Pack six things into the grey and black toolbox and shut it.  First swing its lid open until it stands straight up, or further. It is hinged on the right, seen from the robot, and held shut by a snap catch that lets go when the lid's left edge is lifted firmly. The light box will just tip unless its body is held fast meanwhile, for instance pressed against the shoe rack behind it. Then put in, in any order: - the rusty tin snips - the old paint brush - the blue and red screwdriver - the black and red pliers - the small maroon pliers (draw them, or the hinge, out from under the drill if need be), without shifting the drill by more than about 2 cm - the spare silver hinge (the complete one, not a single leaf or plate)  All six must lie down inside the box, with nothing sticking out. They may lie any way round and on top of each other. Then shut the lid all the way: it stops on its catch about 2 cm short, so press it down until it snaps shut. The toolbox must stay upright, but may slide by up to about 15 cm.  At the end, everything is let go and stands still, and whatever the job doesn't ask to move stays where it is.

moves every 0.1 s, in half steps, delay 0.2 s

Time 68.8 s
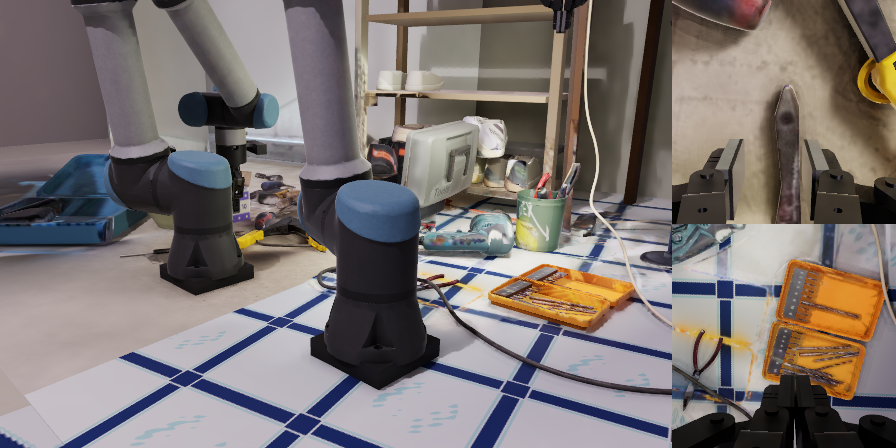C516 R601487514503600505585501448001 L435593605500600500543500410028

hold
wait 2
L499516498499496498500
L497546497500492500500
L495572491498490501500
L494566489498492501500
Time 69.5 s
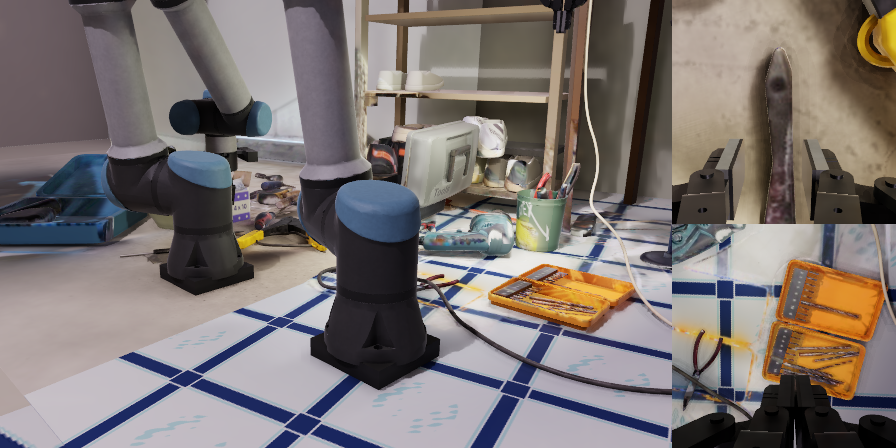C516 R601487514503600505585501448001 L432597603500600501544500410028

L497536491
L499510496
hold
hold
hold
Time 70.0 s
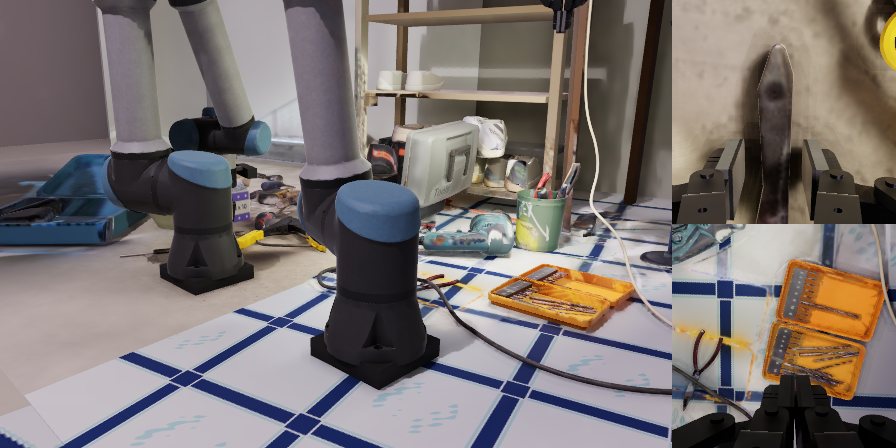C516 R601487514503600505585501448001 L431606602500600500548500412028

L500502500
hold
hold
L499502498
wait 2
L500502500
hold
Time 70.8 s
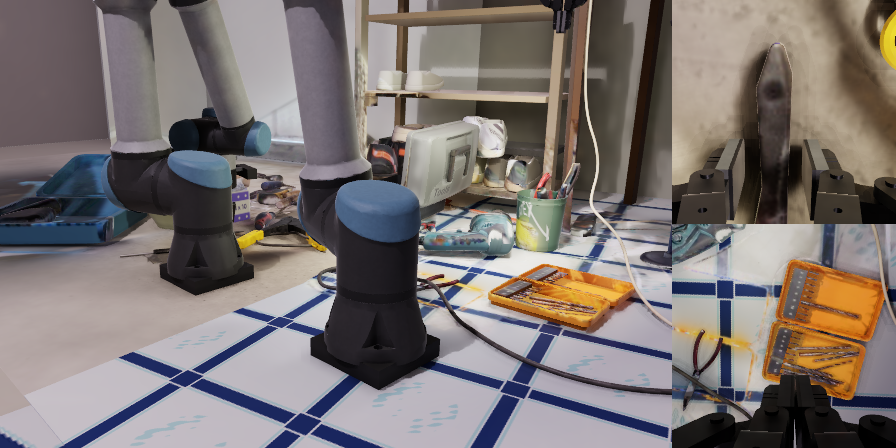C516 R601487514503600505585501448001 L431606601500600500548500412028

hold
L500502500
hold
hold
hold
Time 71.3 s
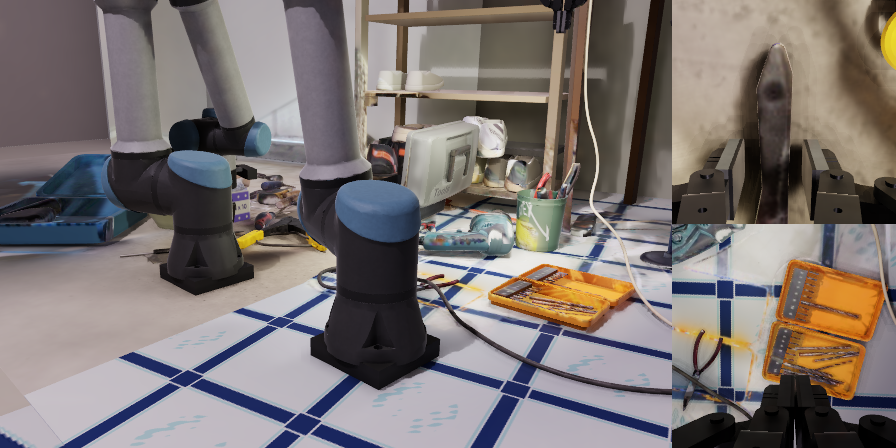C516 R601487514503600505585501448001 L431607601500600500548500412028

L500502500
hold
hold
hold
hold
L500498500
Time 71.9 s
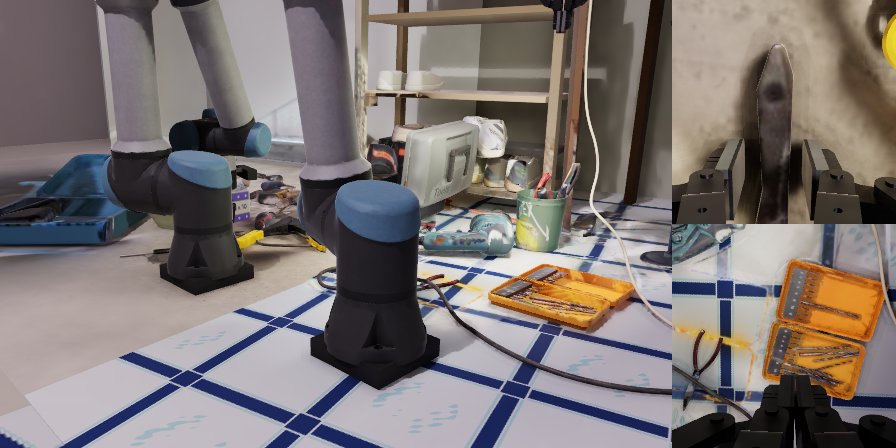C516 R601487514503600505585501448001 L431607601500600500548500412028

L499496498
hold
hold
hold
L501500502
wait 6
L501498502500500500472
L501500502500500500472
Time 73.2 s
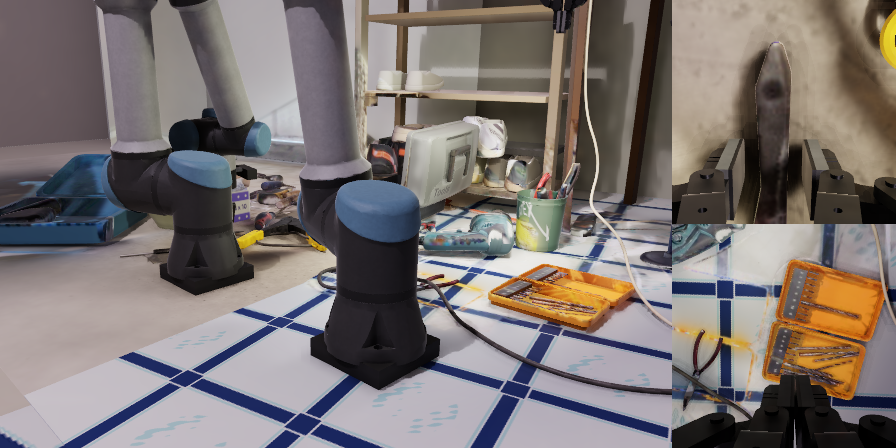C516 R601487514503600505585501448001 L431607601500600500548500412028

L500500500500500500472
L500500500500500500481
L499494498500500500481
L499500498500500500481
L499496498
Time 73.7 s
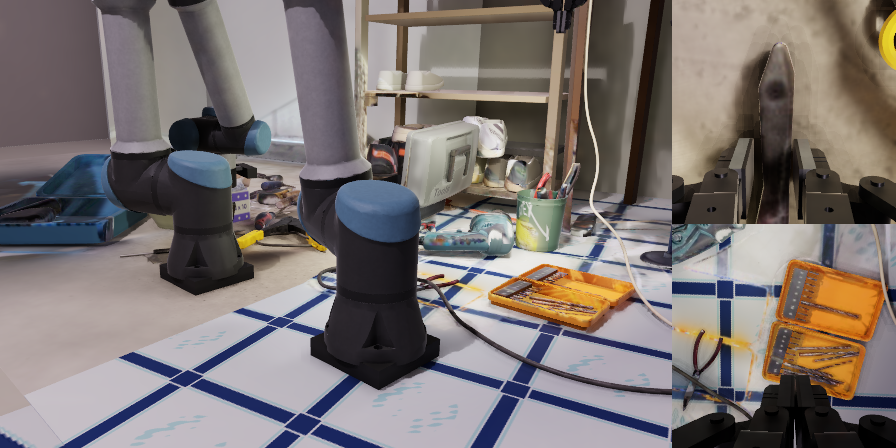C516 R601487514503600505585501448001 L431606601500600500548500412019

hold
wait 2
L499488498
L499476498
L510432499500502500490
L523398498500506500490
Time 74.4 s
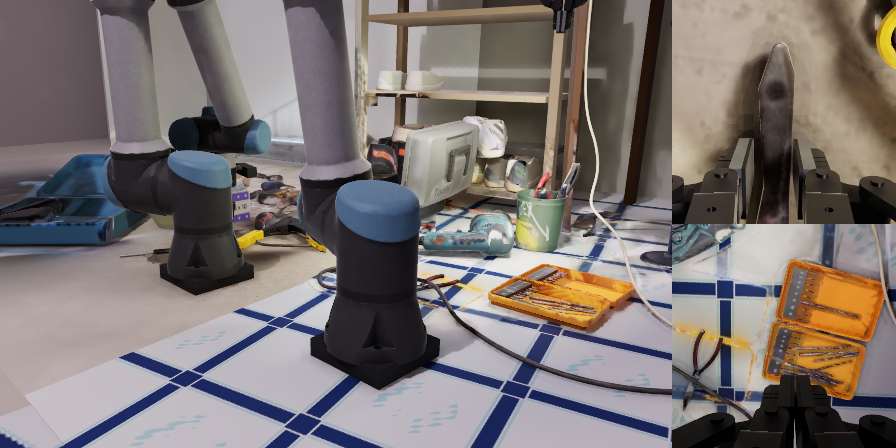C516 R601487514503600505585501448001 L431605601500600500548500412019

L555384512502520499490
L578398521502532499490
L597412534502542499490
L601416534500544500490
L604420537500546500490
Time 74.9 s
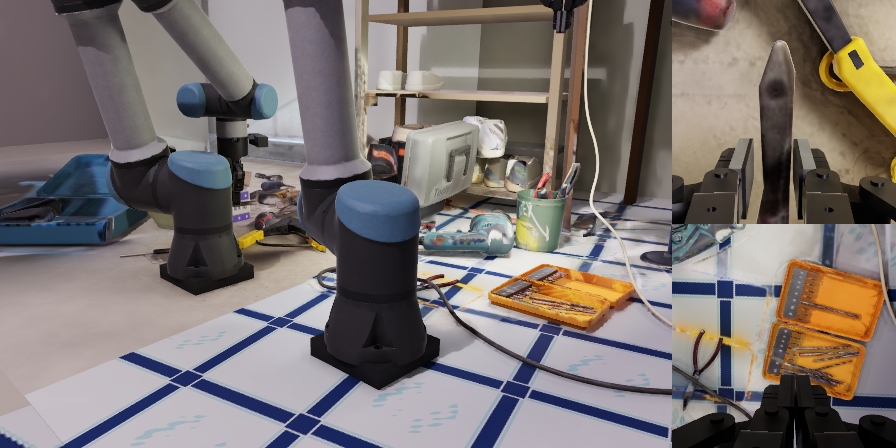C516 R601487514503600505585501448001 L441584603500600500536500407019

L604420535500546500490
L604420535500546500490
L604422535500546500490
L604422535500546500490
L604422535500546500490
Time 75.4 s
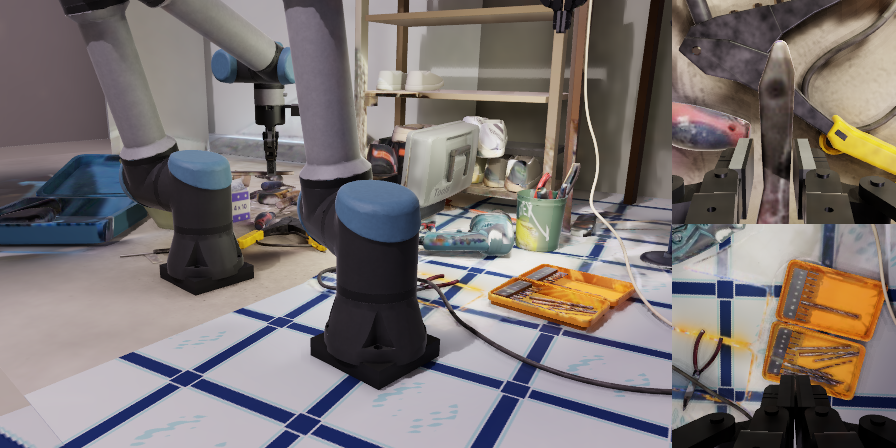C516 R601487514503600505585501448001 L464566611500600500501500400019

L606422535500546500490
L604422535500546500490
L604422535500546500490
L604422535500548500490
L606424535500548500490
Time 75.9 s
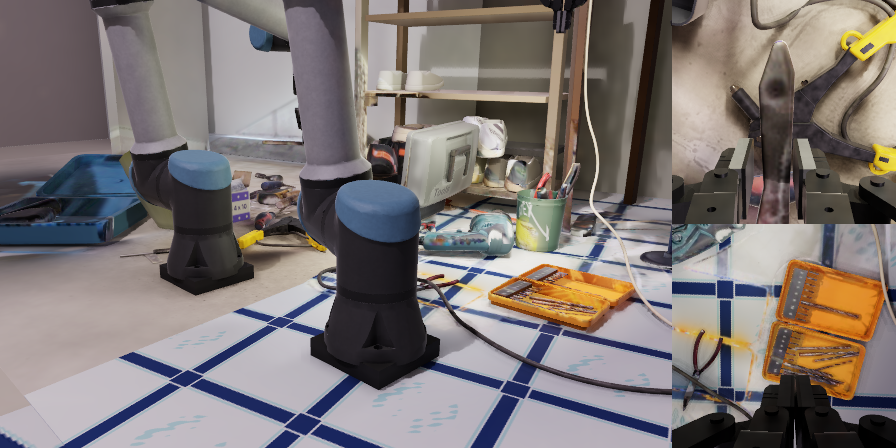C516 R601487514503600505585501448001 L487548619500600500466500406019

L603424533500546500490
L606422535500546500490
L604422535500546500490
L606422535500546500490
L603424533500546500490
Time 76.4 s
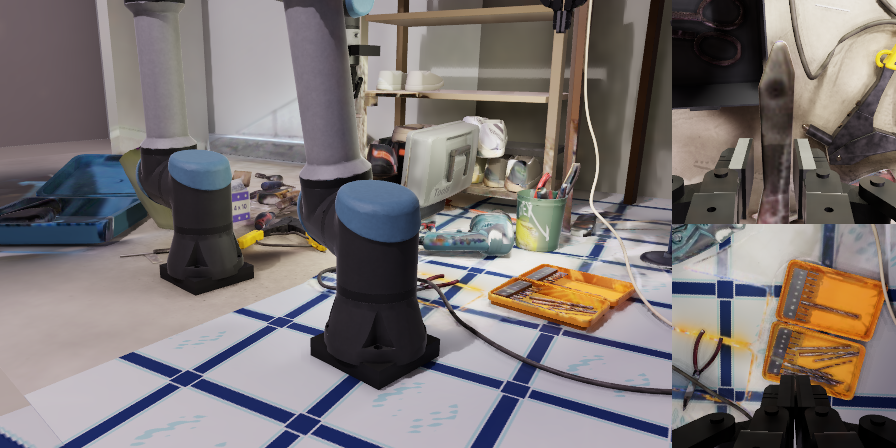C516 R601487514503600505585501448001 L511530627500600500435500424019

L605424533500546500490
L606424535500548500490
L569452522500530500490
L531480508500514500490
hold
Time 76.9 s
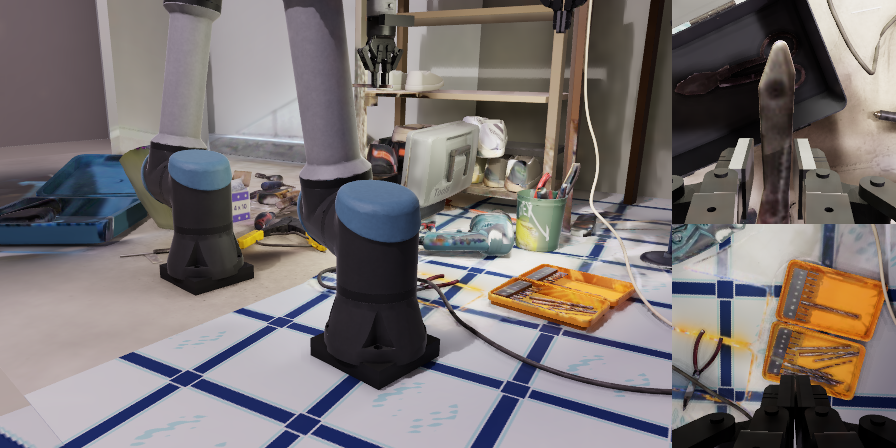C516 R601487514503600505585501448001 L534513635500600500412500452019

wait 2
L504510501500502500490
L511532507500510500490
L520568514501522502490
L528604518501536502490
L531636521501546502490
L528660520498552501490
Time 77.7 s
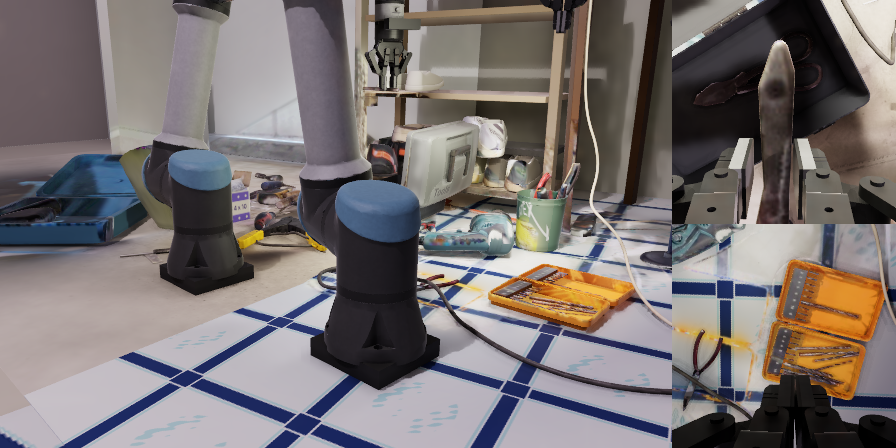C516 R601487514503600505585501448001 L538519637500600500408500462019

L522678515498558501490
L513688508498562501490
L501690502500564500490
L490686495501562502490
L481676488501560502490
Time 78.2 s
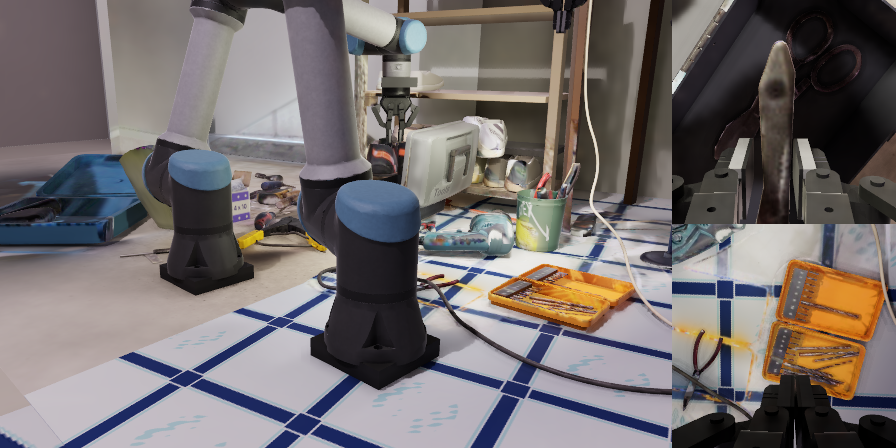C516 R601487514503600505585501448001 L543555641500600500400500504019

L472660482501556502490
L469640479500552500490
L469614479500544500490
L472586482498532501490
L481554488499520503490
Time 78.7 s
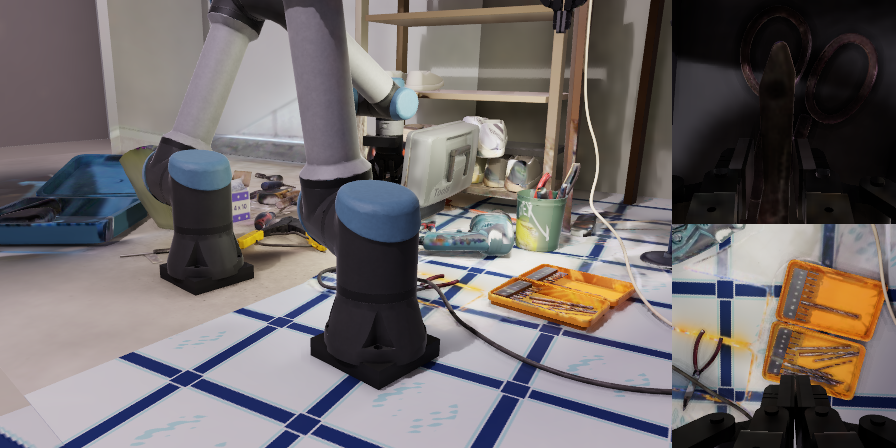C516 R601487514503600505585501448001 L539591638500600500412500547019

L489526493499508503490
L495510498
L496504499
L496504499
L497504499
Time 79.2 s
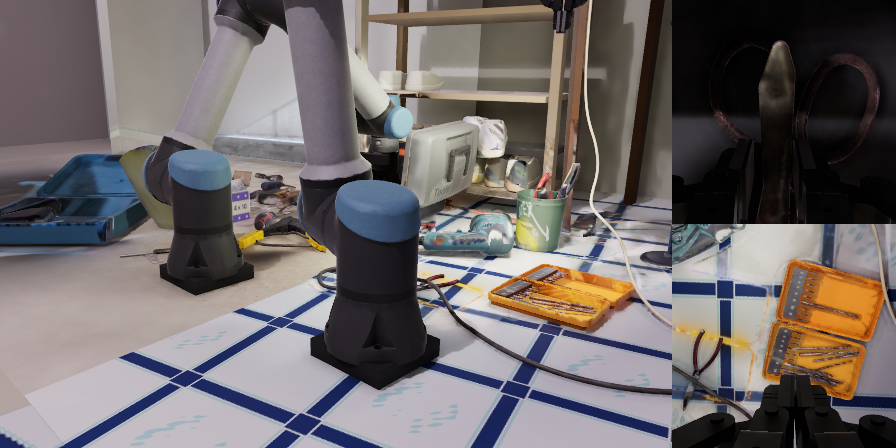C516 R601487514503600505585501448001 L536600636500600500418500557019

hold
hold
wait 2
L498500501500500500529
L498500501500500500529
L500500500500500500529
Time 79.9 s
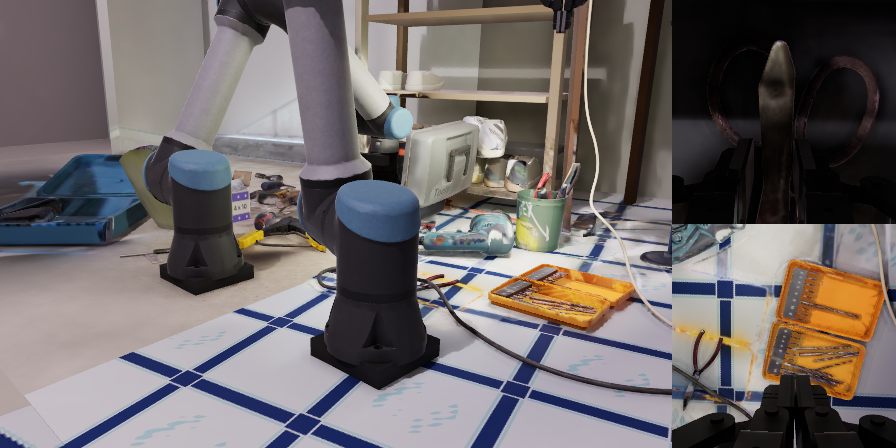C516 R601487514503600505585501448001 L536600635499600500418500557019

L500498500500500500522
L501456496502498499510
L500414494
L473390490509488501500
L444400492514482504500
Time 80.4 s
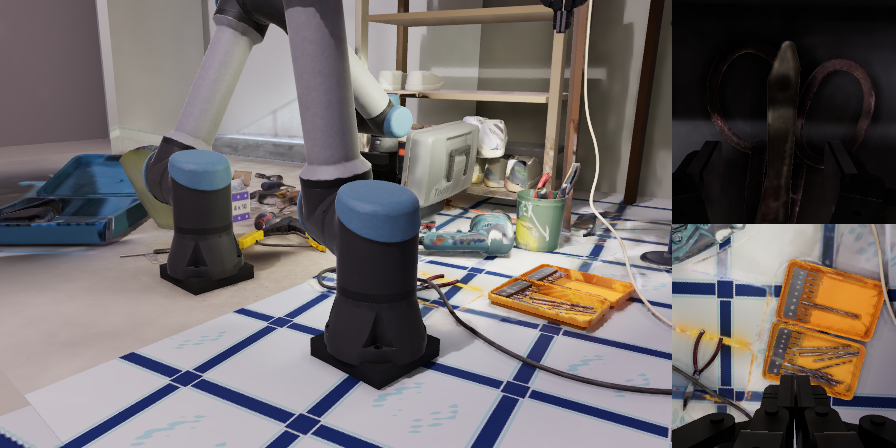C516 R601487514503600505585501448001 L535597635499600500418499557048

L416414491521474505500
L408420492521474505500
L404426492523472505500
L404426492521472505500
L404428492521470505500
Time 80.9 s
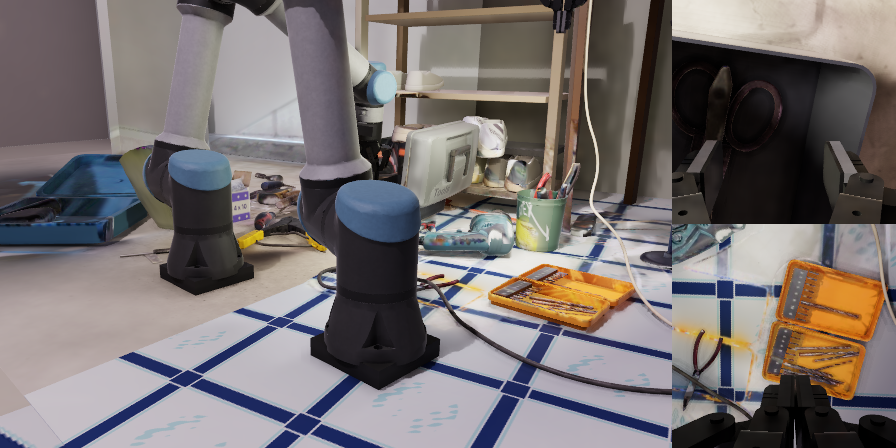C516 R601487514503600505585501448001 L520577633495599512410490542048

L404428492521470505500
L437454495513482502500
L471478497506492500500
hold
hold
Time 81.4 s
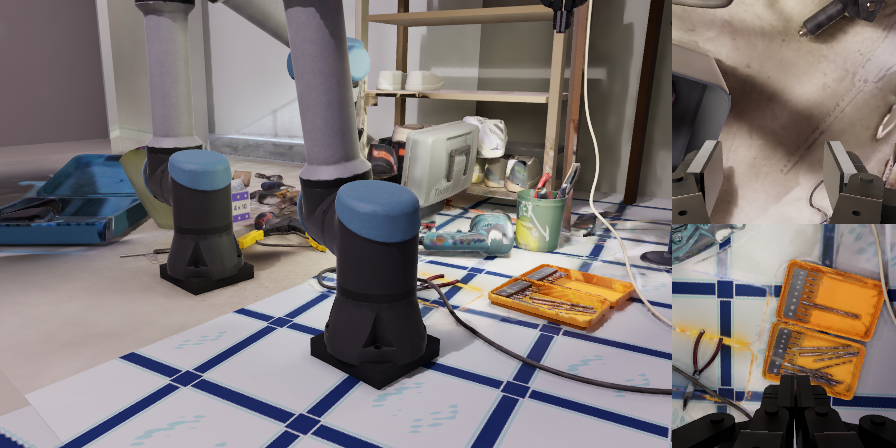C516 R601487514503600505585501448001 L501563632488596524404483522048

L486514507
L443550525
L385594541
L335622544
L315626529
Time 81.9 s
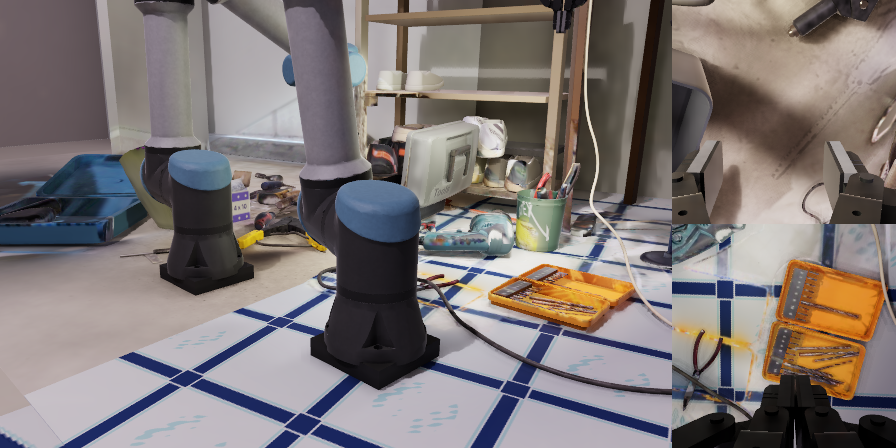C516 R601487514503600505585501448001 L495568634488596524404483522048

L330606511
L381570500
L444532497
L485510499
hold
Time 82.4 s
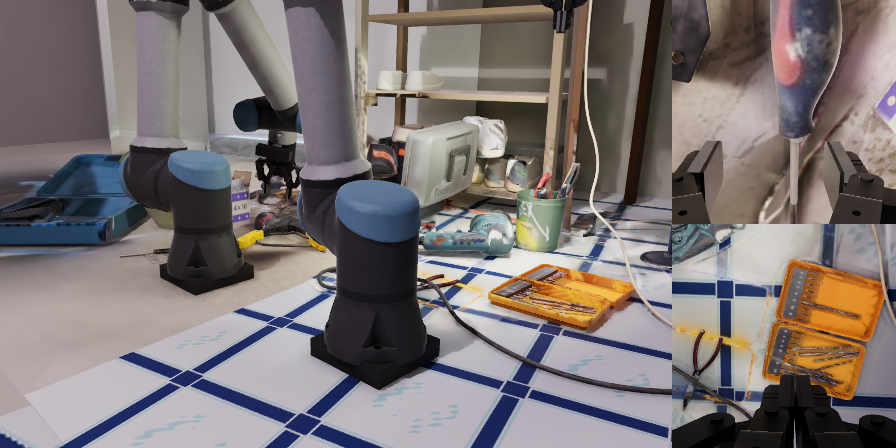C516 R601487514503600505585501448001 L461591639488596524404483522048

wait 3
L497500499
L489498500
L485498499
L489498500
L496500499
hold
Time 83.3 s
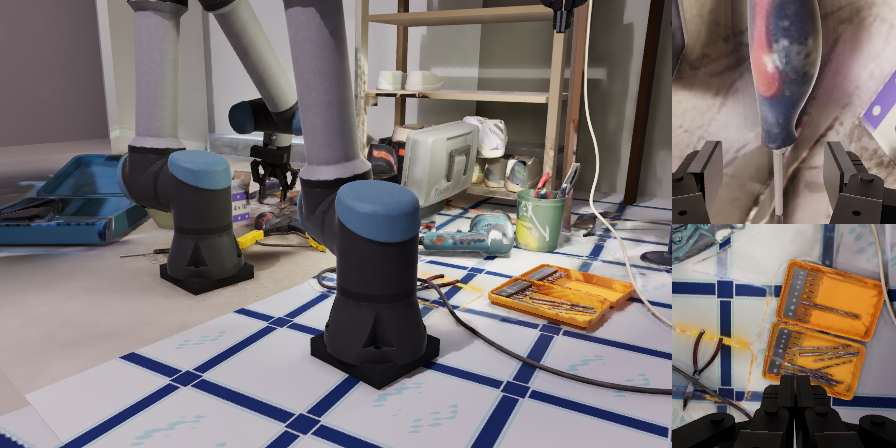C516 R601487514503600505585501448001 L459591639488596524404483522048

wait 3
L498526507
L492574520
L487596524
L490566514
L495522504
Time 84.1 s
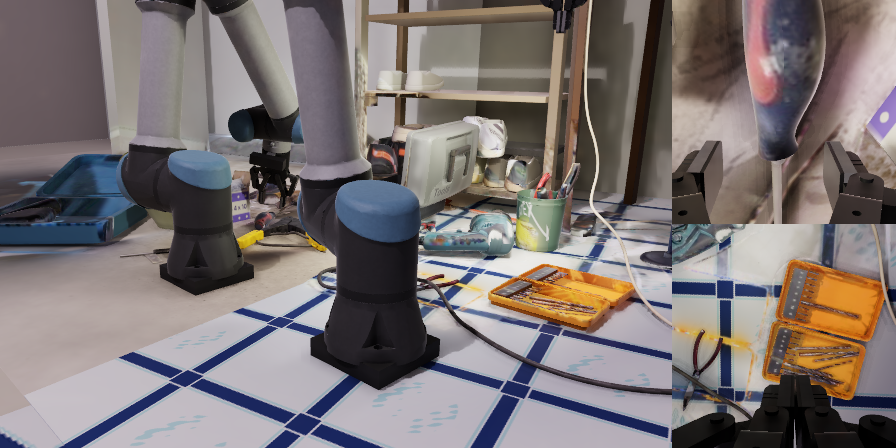C516 R601487514503600505585501448001 L458599641488596524404483522048

hold
hold
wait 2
L500500500500502500460
L500500500500502500460
L500500500500502500460
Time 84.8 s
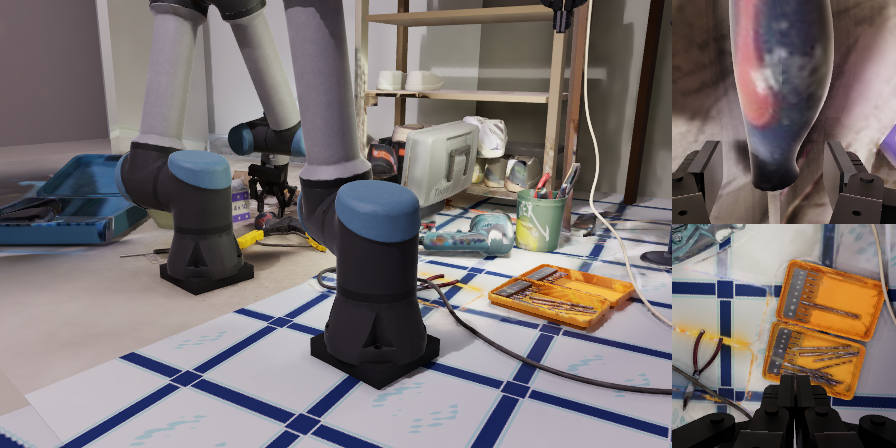C516 R601487514503600505585501448001 L457604642488596524404483522047

L500500500500500500467
L500502500500500500477
L500502500500500500476
L499500498500500500476
L499500498
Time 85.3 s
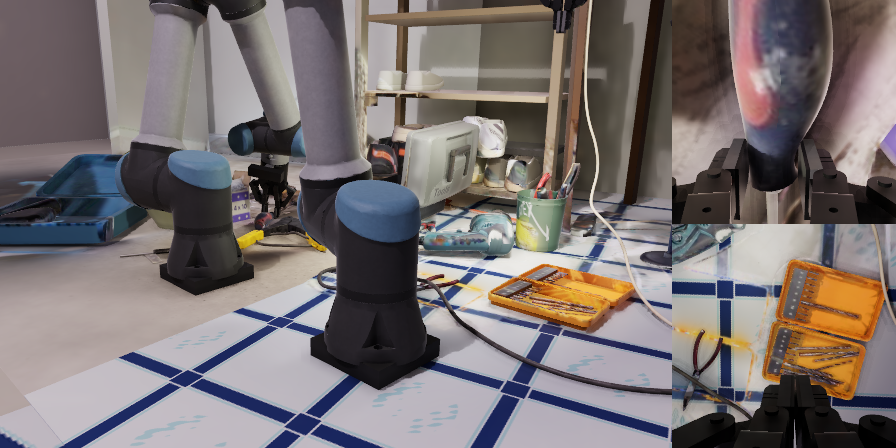C516 R601487514503600505585501448001 L457604642489596524404483523024

hold
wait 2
L500494494
L500486487
L508458474
L514436467
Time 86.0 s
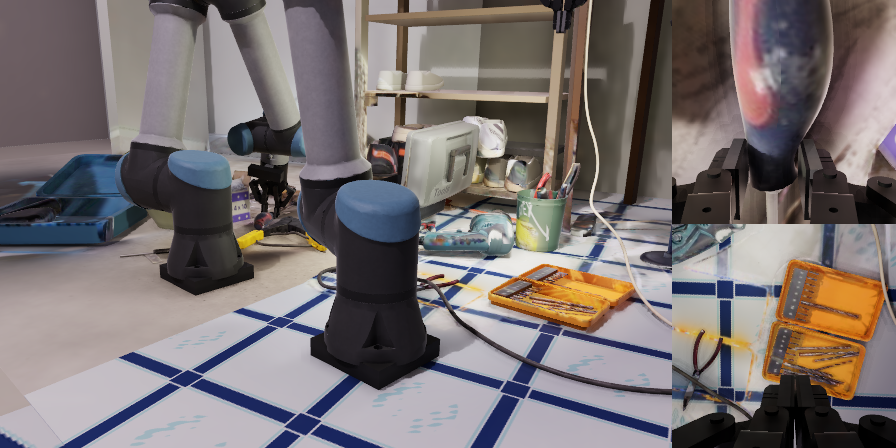C516 R601487514503600505585501448001 L457604641488596524404483522024

L538408470498504494490
L556398478497506486490
L587398493493512475490
L601406502492516467490
L573442508495514474490
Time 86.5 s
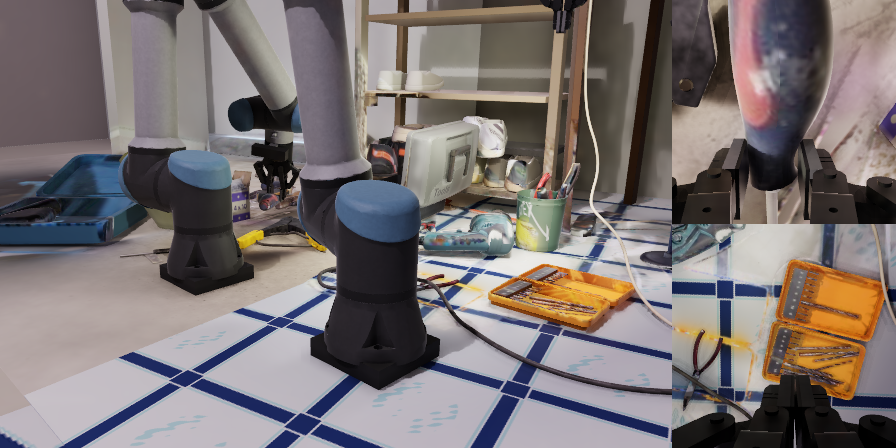C516 R601487514503600505585501448001 L464588635494597522404488525023

L532472506500506487490
L501494504
L501494504
L503494503
L503494503
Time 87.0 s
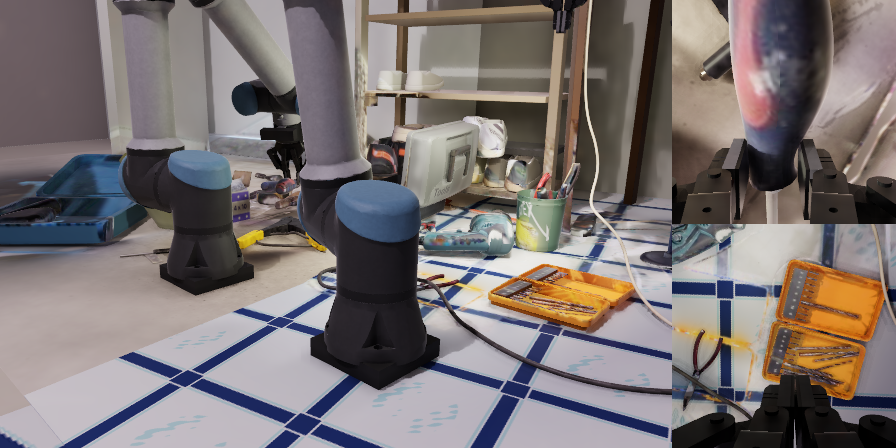C516 R601487514503600505585501448001 L474579635507598519405501531023

L503496501
L501496502
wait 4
L536496511498502494490
L628486531496510476490
L747472550490518455490
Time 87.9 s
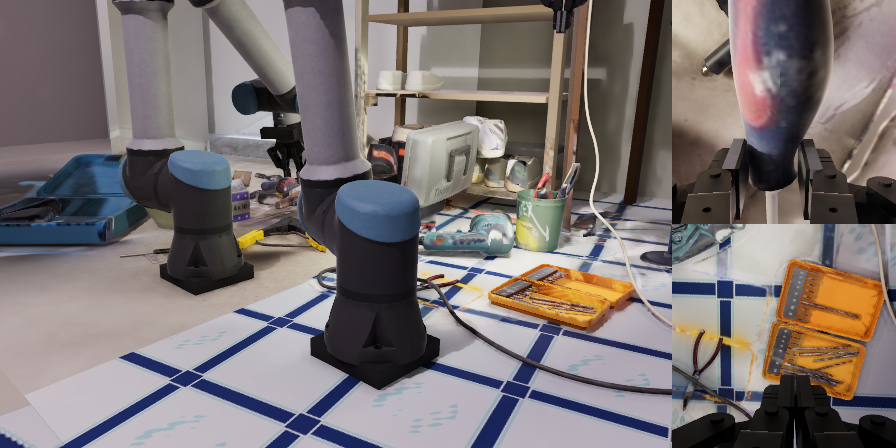C516 R601487514503600505585501448001 L475578636508598519405501532023

L700478537491516463490
L736476526487518458490
L761476511486524454490
L730480508488520460490
L681486491489520468490
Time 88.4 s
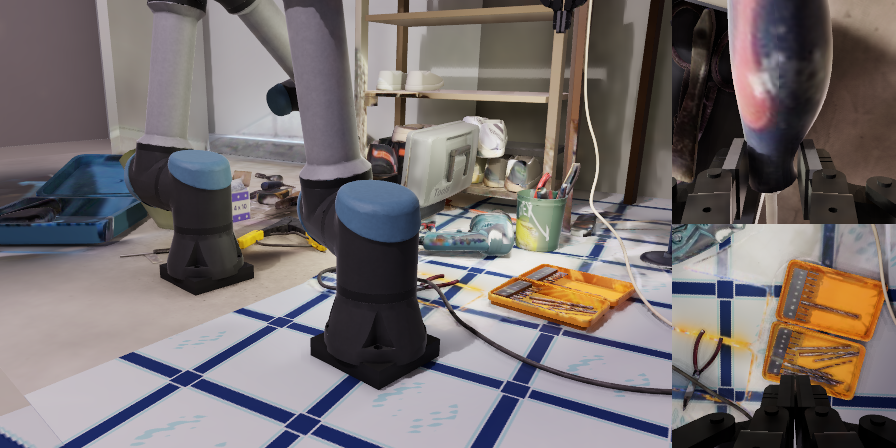C516 R601487514503600505585501448001 L519573643537592511414529541023

L619492488491514480490
L600494490492512484490
L526500495
hold
hold
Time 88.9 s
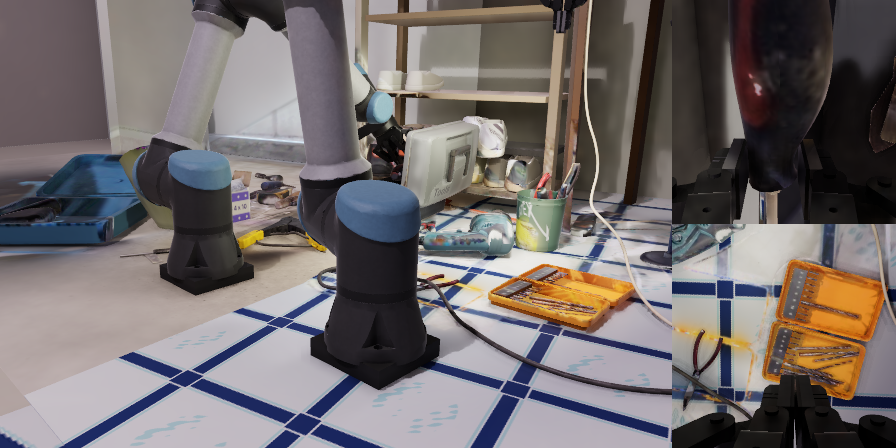C516 R601487514503600505585501448001 L554569643556583498428550548023

L499504498
L499504498
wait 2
L503540501
L506624504
L503696501
L496686495
L494600494
L496530495
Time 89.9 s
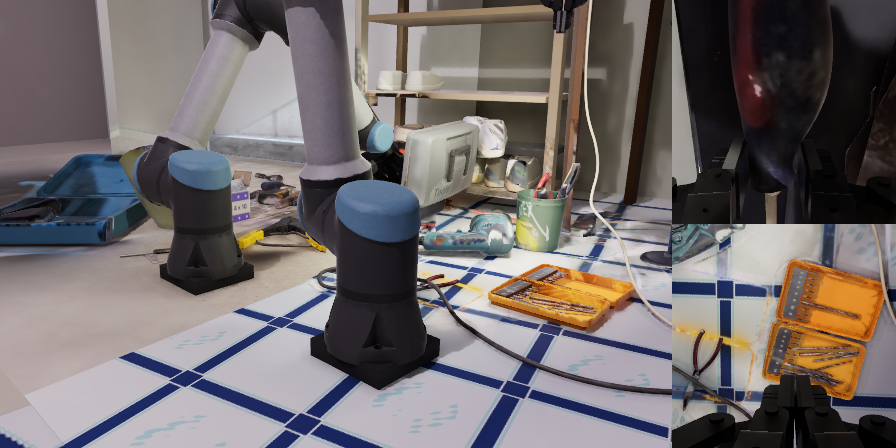C516 R601487514503600505585501448001 L555592643556583498428550548023

hold
hold
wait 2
L498500501500500500515
L500498500500500500515
L500498500500500500515
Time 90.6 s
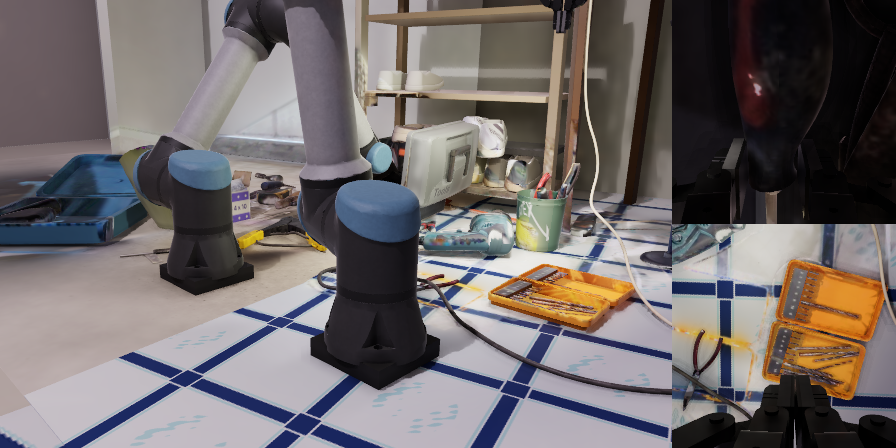C516 R601487514503600505585501448001 L554600643556583498428550548023

L500498500500500500510
L498454501
L500410500
L501374502
L501374504
